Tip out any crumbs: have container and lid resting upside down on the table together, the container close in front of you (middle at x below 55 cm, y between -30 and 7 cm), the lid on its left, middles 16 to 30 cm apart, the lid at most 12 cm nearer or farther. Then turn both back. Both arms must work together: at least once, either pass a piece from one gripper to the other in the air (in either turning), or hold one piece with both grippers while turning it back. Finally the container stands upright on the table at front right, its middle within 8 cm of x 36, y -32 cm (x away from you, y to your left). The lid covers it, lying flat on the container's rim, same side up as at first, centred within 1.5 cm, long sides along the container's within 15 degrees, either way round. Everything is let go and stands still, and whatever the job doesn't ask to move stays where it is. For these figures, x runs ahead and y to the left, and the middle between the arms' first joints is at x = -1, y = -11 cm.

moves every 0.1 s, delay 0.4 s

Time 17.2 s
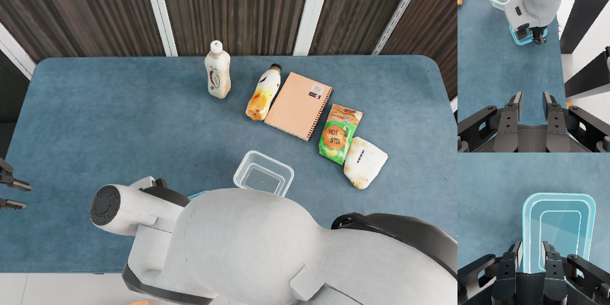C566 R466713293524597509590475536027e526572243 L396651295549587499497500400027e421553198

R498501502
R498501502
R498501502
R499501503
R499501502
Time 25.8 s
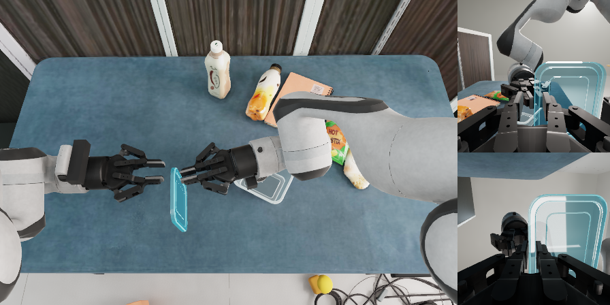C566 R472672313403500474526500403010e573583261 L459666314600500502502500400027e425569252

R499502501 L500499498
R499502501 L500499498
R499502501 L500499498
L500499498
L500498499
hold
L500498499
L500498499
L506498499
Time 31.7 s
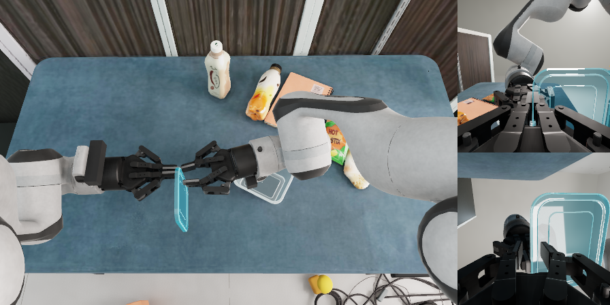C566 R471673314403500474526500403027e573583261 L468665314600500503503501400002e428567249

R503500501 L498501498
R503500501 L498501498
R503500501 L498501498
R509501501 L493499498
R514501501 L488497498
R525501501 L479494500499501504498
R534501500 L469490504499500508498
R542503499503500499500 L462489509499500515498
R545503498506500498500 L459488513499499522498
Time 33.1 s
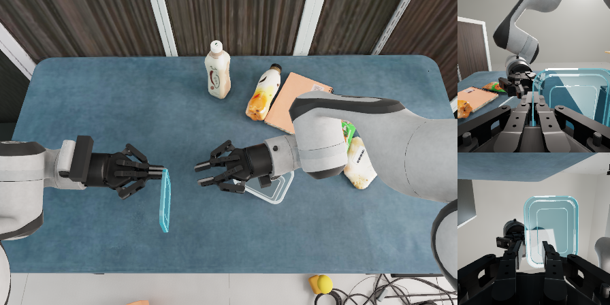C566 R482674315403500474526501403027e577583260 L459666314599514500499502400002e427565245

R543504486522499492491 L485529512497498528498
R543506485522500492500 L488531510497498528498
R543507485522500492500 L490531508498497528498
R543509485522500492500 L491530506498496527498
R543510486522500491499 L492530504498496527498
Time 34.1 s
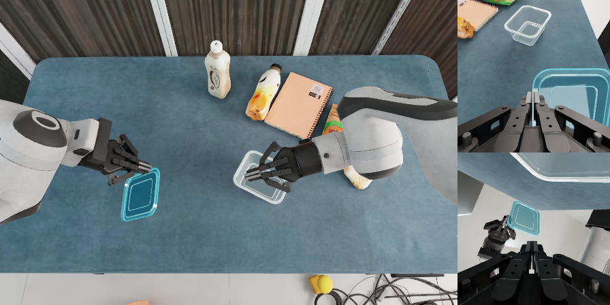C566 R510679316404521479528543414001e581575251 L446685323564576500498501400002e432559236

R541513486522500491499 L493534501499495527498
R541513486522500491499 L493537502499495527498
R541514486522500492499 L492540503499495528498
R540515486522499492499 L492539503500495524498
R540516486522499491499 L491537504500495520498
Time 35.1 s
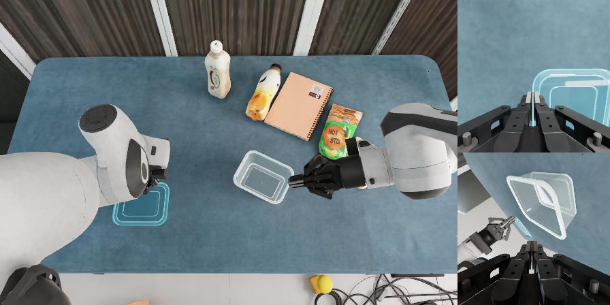C566 R538690316408540497535576445001e585571243 L446707322505600499498499400002e445563241

R519532493521500493499 L493507509501495501498
R507532497521501495499 L494505509501495501516
R498531499521501496499 L494505509501495501516
R494525499518501496499 L494498508501495501516
R492520498515501497499 L495492508501495501506
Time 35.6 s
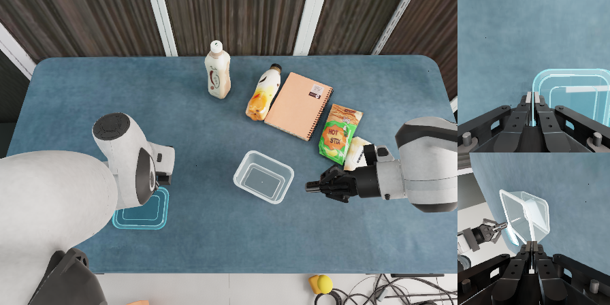C566 R549698315413548507543583466001e588571242 L444713321501600499497499400002e449566244

R495512498510501497499 L500480510500497497500
R498506497507502498499 L505468511499499494500
R501503497504502498499 L514462513496502486500
R503502496503502499499 L521458515495505480500
R503503495503502499499 L528462518494506475500
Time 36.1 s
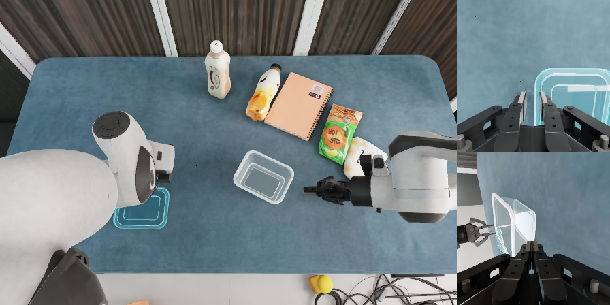C566 R548707316415550517547587485001e590574244 L444712323501600499498500400018e448566244

R503502495503502499499 L533469521494507473500
R502502495502502499499 L538479523494507473481
R502501495 L541487525494508473481
R501499497 L543497527494508474482
R500498499 L543505528493508474500
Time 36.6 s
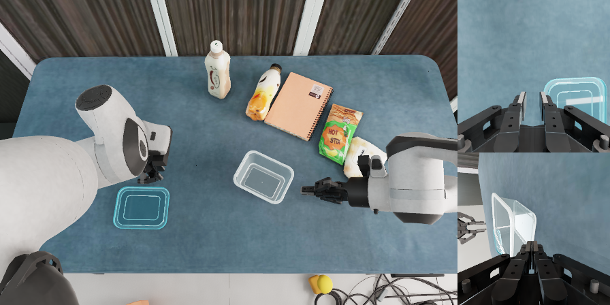C566 R548708316415550519548587487001e591574245 L450702328518598493492495400019e444564243

R500497500 L543511529493508474500
R500497501 L543514530493508473500
R500497500 L543516529494508473500
R501498500 L543517528494507473499
R501498500 L540518525494507474499
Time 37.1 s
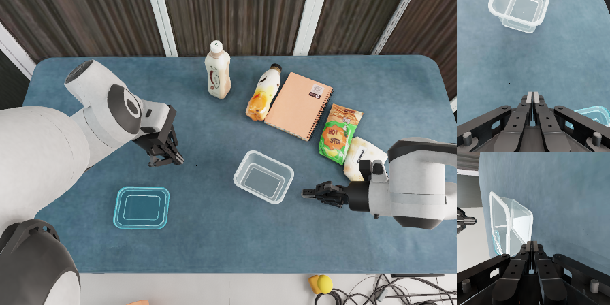C566 R548709315416550521548587488001e591574244 L465695334546587482477492403001e441568250

L536517521495506476499
L530515519495505479499
L521509516497502485499
L517506514497502485499
L514503511498502485499
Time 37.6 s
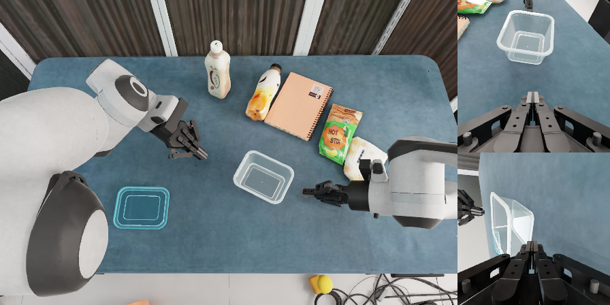C566 R548708315416550521548587488001e591574244 L480701339566568468463492407001e440582265

L513501510498502484499
L512502510498501485499
L510503510498500487499
L510503509497500488499
L510503508497500488499
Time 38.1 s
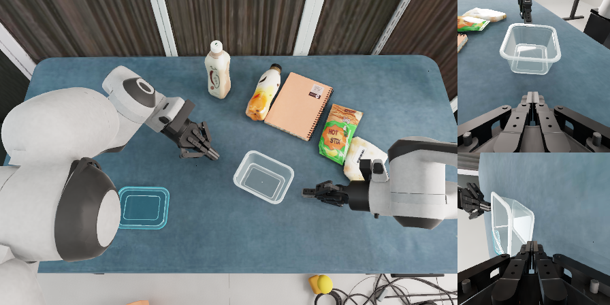C566 R548708315416550521549587488001e591574244 L487706341573555460456495411001e437595274

L510502507498501488499
L508501508498500490499
L506499508499499492499
L504497509499498494499
L503495508500497494499
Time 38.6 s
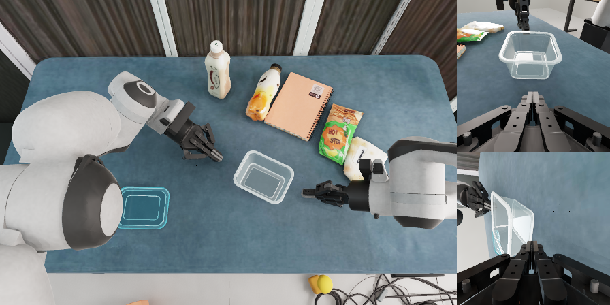C566 R548708315416550521549587488001e591574244 L490709341577546456452497412001e435602277

L503493508500497495499
L503493507500497495499
L502495506500498496499
L501498504
L501501502
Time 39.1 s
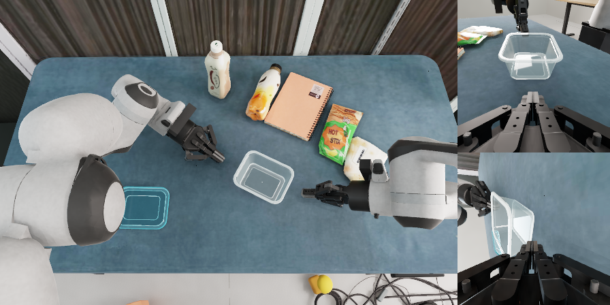C566 R548708315416550521548587488001e591574244 L491710341578542454450498413001e435606279

L501502501
hold
hold
hold
hold
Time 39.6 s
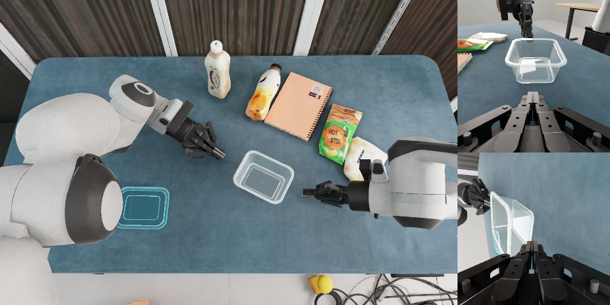C566 R548708315416550521549587488001e590574244 L491709343581539456452500412001e434607279

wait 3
R494501501 L507501493
R488502502 L514502489
R488503502 L515502488
R486504501 L516504486
R487505501 L515504487
R488505501 L513504488
R490506500 L511503488501498502499
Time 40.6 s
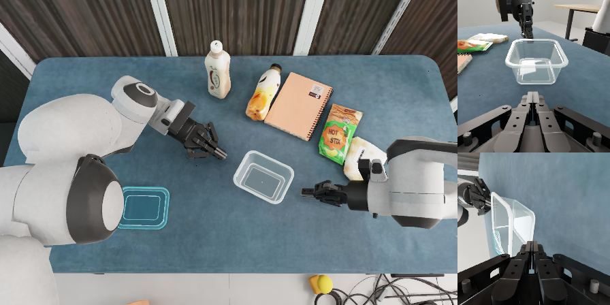C566 R547708315416550521548587488001e590574244 L493709342581538456452500412001e434607279

R491506499 L509501489501498503499
R491507498 L508500490501498503499
R491507498 L507499490502498503499
R490508498 L508498490502498503499
R491507498 L506498490502499503499
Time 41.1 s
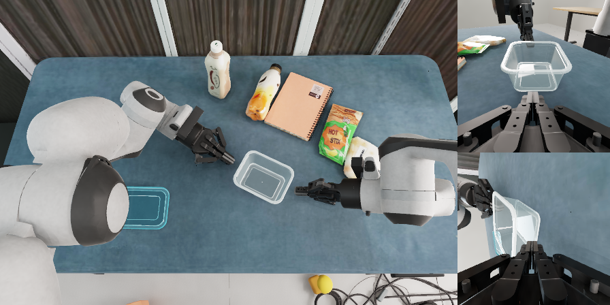C566 R543708316416550520548587488001e588574245 L498710339581536455451500413001e436607279

R493507498 L504498491502499503499
R495507498 L502498493502499503499
R496507498 L500498494502499502499
R497507498 L500498495502499502499
R497506498 L500498495502498502499
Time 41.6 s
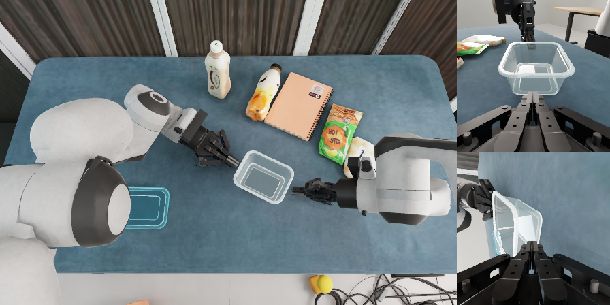C566 R541708316416550520549586487001e588574246 L501711337582537455452499412001e437606279

R498505499 L500498494
R499504500 L500498494
R501503501 L500499495
R502502502 L500500498
R502500503
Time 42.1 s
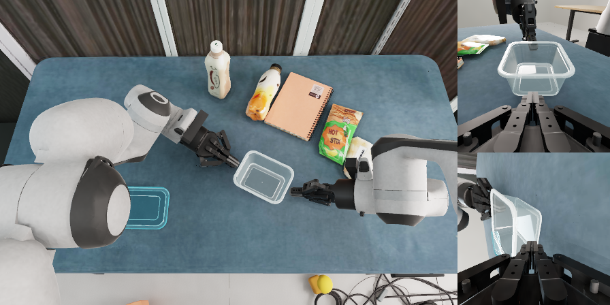C566 R540709316416551520549586487001e588574246 L501711337582538456453500412001e437605278

R501499503 L500503501
R500498503 L500503502
R500498503 L500503502
R500499503 L500502502
R500499502 L500502502
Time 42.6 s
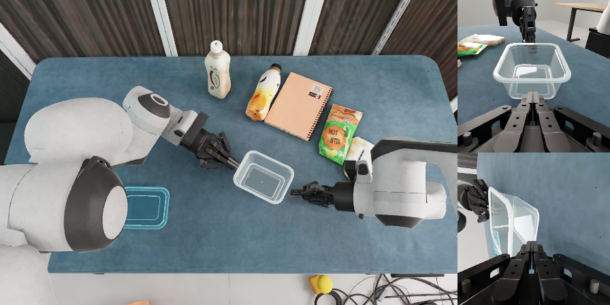C566 R540710315416550521549587488001e589575246 L501710335581539457453500412001e437602277

L500502502
L500502502
R497500501 L502502500
R494500502 L505502499
R491500504 L508502497
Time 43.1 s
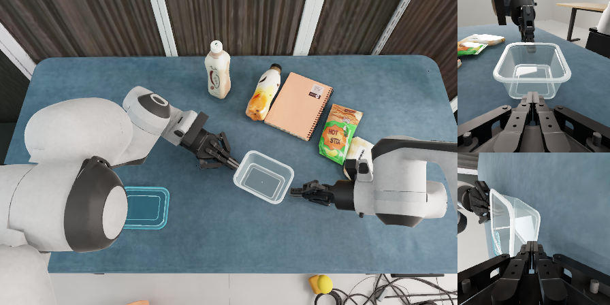C566 R540710316416550521549587488001e589575246 L501710335582539457453500411001e437602277

R490501505 L510502496
R490502505 L510502496
R490503505 L510502495
R492503505 L508502495
R492503505 L507501494
R492502505 L507501494
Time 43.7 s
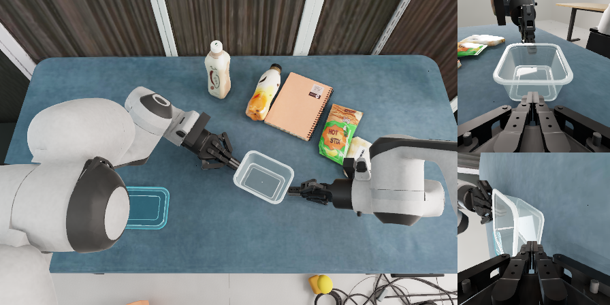C566 R539709317416549521548587489001e589575246 L503710335581539457453500412001e438602277

R492502504 L507500494
R492502504 L507500494
R492502503 L507500494
R492502503 L507500494
R492502503 L507500494
R492502503 L507500494
R492502503 L507500494
R493497506500497505499 L505495491497496496499
R494493508501494511499 L504491488495490492499
R494484509502492516499 L502481484494486489499
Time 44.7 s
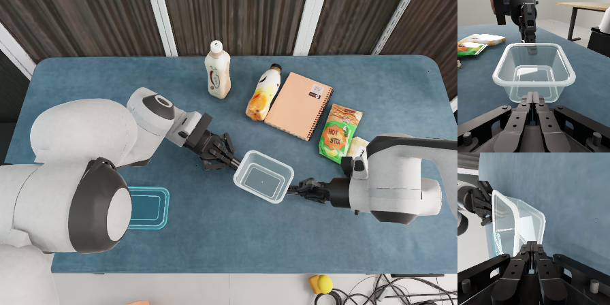C566 R538710317416550521549587489001e589575247 L504711335582539458454500411001e438601277

R493476508503489520499 L500471481494484487499
R490467505502488521499 L498456477495484486499
R488460502501488521499 L496445474496483486499
R482458496500487521499 L491440469497483486499
R477459489500486520499 L486440464497483485499
R469468482499486519499 L480449458498484485499
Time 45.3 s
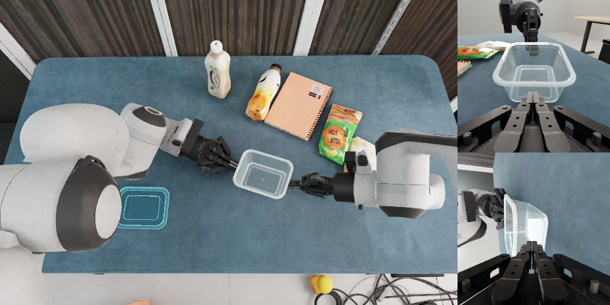C566 R538705321410539519538592494001e592578248 L503709333590529468467500406001e435599276

R465478477499487518499 L476458455498485485499
R469487478498489514499 L480468462499489488499
R473495479499490512499 L484476467499491489499
R477498481499491511499 L488480472500493490499
R484499485489493508499 L496483481489496492499
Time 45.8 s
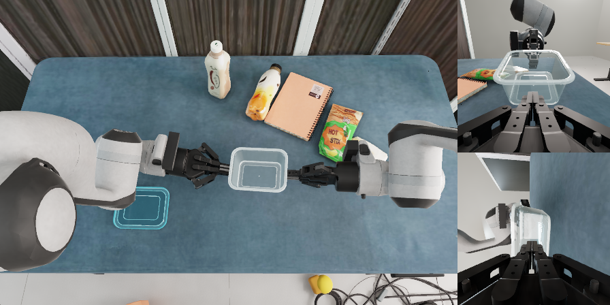C566 R533690321401515509515599500001e596581249 L497695325599513490490500401001e427586268

R489500488478494505499 L501484487478498494499
R493500490457495503499 L505483494458500495499
R495499492442495501499 L507482498442500495499
R496499491432495500499 L507482499432501495499
R496499492427495500499 L506483499428501496499
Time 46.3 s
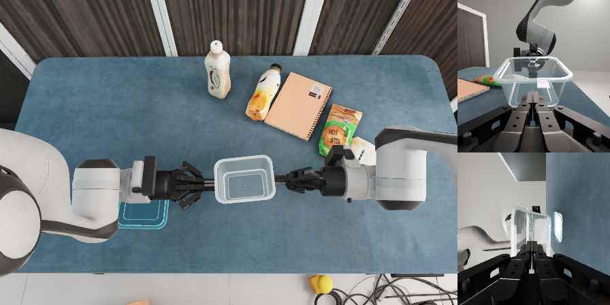C566 R525688317400501503501600495001e598586252 L488693315600503503503495400001e421581264

R496498492425496500499 L506484499426501496499
R495497492425497500499 L506485499425501496499
R495496492425497499499 L506485498425501496499
R495494491425497499499 L506486498425501496499
R495492491424497499499 L506487498425501496499
